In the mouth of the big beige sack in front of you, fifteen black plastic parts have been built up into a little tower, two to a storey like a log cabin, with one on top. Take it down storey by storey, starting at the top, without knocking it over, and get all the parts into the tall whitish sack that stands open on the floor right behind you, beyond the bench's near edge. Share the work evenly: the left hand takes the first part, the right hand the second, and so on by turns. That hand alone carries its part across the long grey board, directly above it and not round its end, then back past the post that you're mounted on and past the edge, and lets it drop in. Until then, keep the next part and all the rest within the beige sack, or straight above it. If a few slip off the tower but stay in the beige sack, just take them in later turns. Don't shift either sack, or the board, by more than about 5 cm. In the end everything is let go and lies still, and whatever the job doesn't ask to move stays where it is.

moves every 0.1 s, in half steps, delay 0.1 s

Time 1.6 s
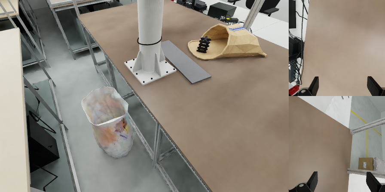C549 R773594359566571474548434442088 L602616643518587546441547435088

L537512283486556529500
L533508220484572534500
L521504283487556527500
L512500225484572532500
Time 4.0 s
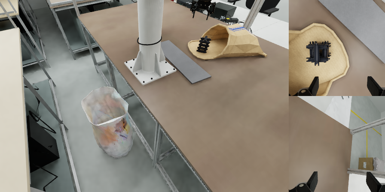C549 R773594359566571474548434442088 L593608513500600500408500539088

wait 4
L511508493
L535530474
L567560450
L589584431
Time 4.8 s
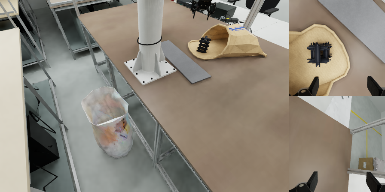C549 R773594359566571474548434442088 L594608512500600500408500540088

L598596422
L583586430
L559562449
L536538470
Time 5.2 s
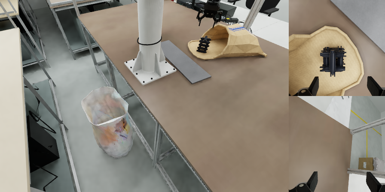C549 R773594359566571474548434442088 L605618503500600500408500540088

L520522484
L509510493
L504506497
L502504498
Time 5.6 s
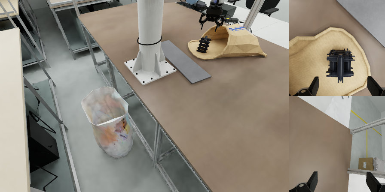C549 R773594359566571474548434442088 L608622501500600500408500540088

hold
hold
hold
hold
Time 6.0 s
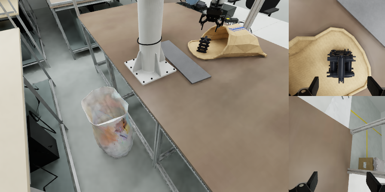C549 R773594359566571474548434442088 L609622500500600500408500540088

hold
L500510502500500500460
L500522502500502500460
L502534502500502500460
L500542504
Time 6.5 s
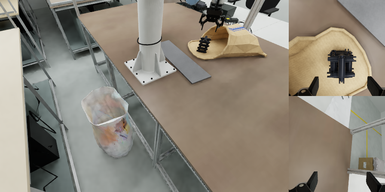C549 R773594359566571474548434442088 L609623500500600500408500540081

L499548506500500500460
L500548504500500500471
L498550504500500500485
L498550504502500500485
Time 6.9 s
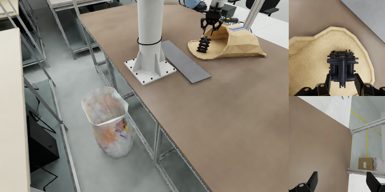C549 R773594359566571474548434442088 L609628500500600500408501540042

L498546504502500502495
L498542504
L498532504
L498524504
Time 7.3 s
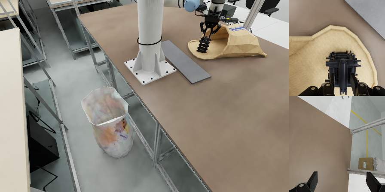C549 R773594359566571474548434442088 L609633500500600500408500540032

L498516504
L498512504
L498508504500500500468
L498506504500500500468
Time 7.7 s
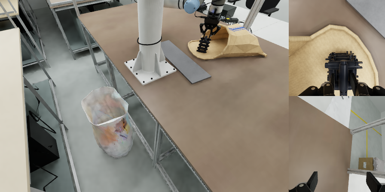C549 R773594359566571474548434442088 L609635500500600500408500540032

L498504502500500500468
hold
L500492500500500500480
L500484500500500500488
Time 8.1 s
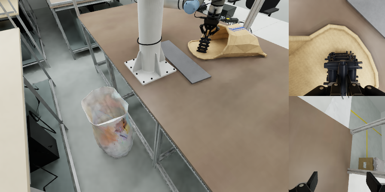C549 R773594359566571474548434442088 L609636501500600500408500540012

L500472500500500500488
L500462500500500500488
L502452500
L504446500
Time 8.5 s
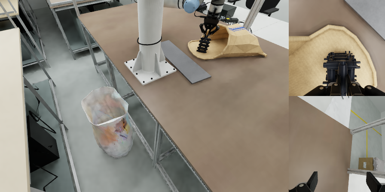C549 R773594359566571474548434442088 L608634501499600500408499540012

L506442499
L506442499
L506450499
L504462499
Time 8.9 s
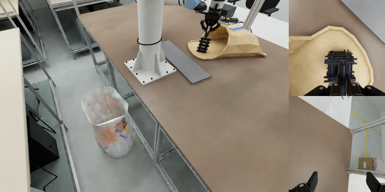C549 R773594359566571474548434442088 L608628501499600500408499540012

L504474499
L504482499
L504488499
L506490499
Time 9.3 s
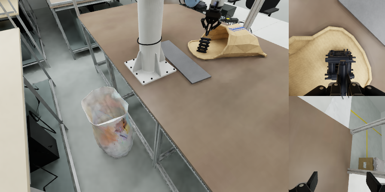C549 R773594359566571474548434442088 L608626501499600500408499540012

L506490499
L504494499
L502496500
hold
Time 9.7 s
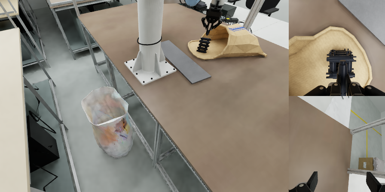C549 R773594359566571474548434442088 L609624501500600500408500540012

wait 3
L490506499500502500490
L463516493498512502490
L421530486496524503490
L366546477493540505490
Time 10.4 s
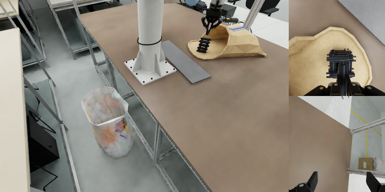C549 R773594359566571474548434442088 L608624501500600500409500541012

L310554470491556507490
L258556470489572509490
L297542477491560507490
L267532481487570508490
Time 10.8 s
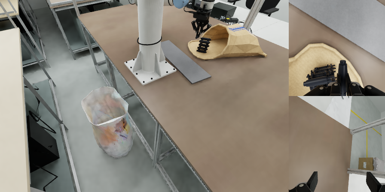C549 R773594359566571474548434442087 L588630497497600497419500559012

L235518489485580508490
L283510493487564506490
L248492501483576506490
L224470512481584508490
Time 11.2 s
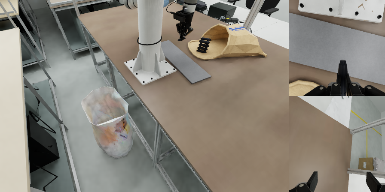C549 R773594359566571474548434442087 L560633496492599493440501580012

L277470512483568506490
L253446526481578506490
L245422537477584505490
L298430533481568504490
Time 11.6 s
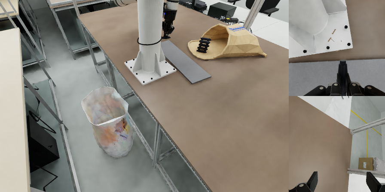C549 R773594359566571474548434442087 L531629497487598488468507594012

L289408544477574503490
L296390553475576503490
L297372561473580503490
L310362567474580501490
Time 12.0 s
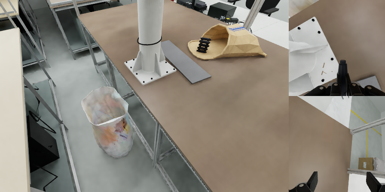C549 R773594359566571474548434442087 L505619502481597484498516599012

L337366564476572501490
L372382557478560499490
L410408543484544500490
L444440529490530501490
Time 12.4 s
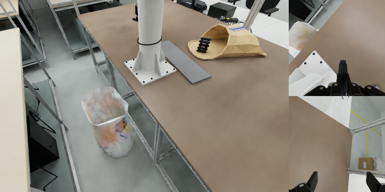C549 R773594359566571474548434442087 L484603509476595481528526593012

L468464518494518501490
L483482510498510502490
L489492505
L494498503
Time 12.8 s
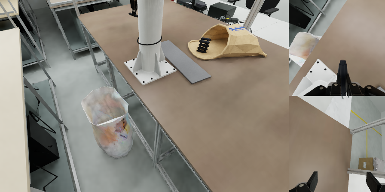C549 R773594359566571474548434442087 L480597512474594480536529589012

L496500501
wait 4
L501508492
L500532472500500498490
L496568439
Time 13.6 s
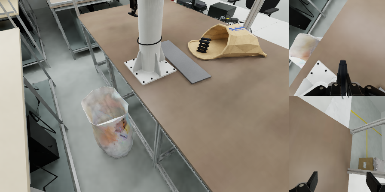C549 R773594359566571474548434442087 L479597512473594480537529588012

L489608396503500494490
L476644352503500492490
L455672309503500492490
L460640340503500492490
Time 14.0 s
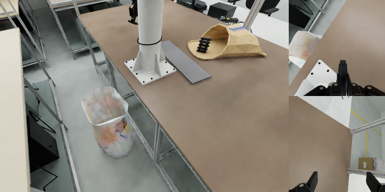C549 R773594359566571474548434442087 L477609502474595481538528588012

L439648313501500492490
L414652288501500490490
L425620327499500492490
L398626298499500492490
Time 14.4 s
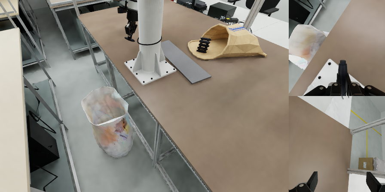C549 R773594359566571474548434442087 L471627479478596482539526588012

L372620278497500492490
L391592321497498494490
L367588304497498492490
L350576300495498491490
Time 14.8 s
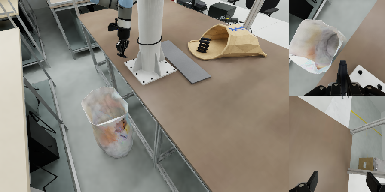C549 R773594359566571474548434442087 L458641456481596482540525588012

L379556342497498494490
L367546338495498493490
L368534348495498493490
L374524361495498493490
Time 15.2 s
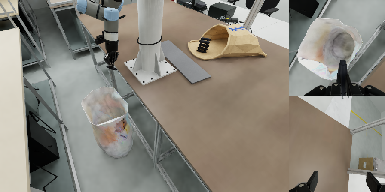C549 R773594359566571474548434442087 L442649435484597480540525588012

L395516388497498496490
L427508424
L457504454
L479500475
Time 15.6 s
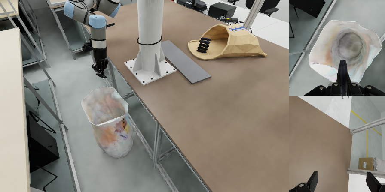C549 R773594359566571474548434442087 L429652422486597479540525588012

L492500487
L497498492
L499498494
L500498496
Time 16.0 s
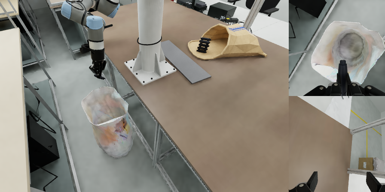C549 R773594359566571474548434442087 L427652420486597478540526588012

hold
hold
hold
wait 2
L500500500500500500521
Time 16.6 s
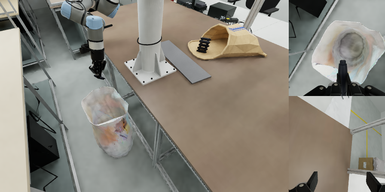C549 R773594359566571474548434442087 L427652419486597478540526588012

L500500500500500500521
L500500500500500500521
L500500500500500500521
L500500500500500500514
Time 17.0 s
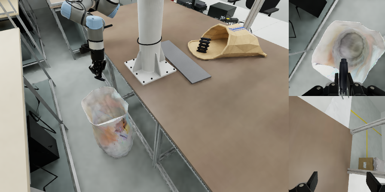C549 R773594359566571474548434442087 L427652419486597478540526588026

hold
hold
hold
hold
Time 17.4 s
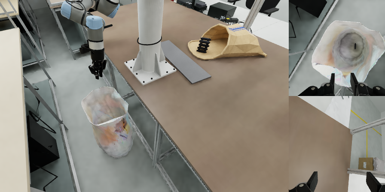C549 R773594359566571474548434442087 L427652419486597478540526588033

L509500509
L534496532500504498500
L572490569502510498500
L616480617502518498500
